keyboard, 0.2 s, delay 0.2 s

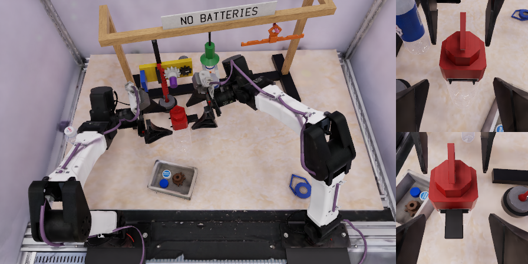R -48 755 485, -94 29 -20, -22 -3 98, 78. L -127 749 463, 95 18 24, 25 0 -97, 80. Camera 960, -3 87 49, 100 4 0

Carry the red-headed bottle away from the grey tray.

R> a10 s2 k1 j3 L> d1 x1
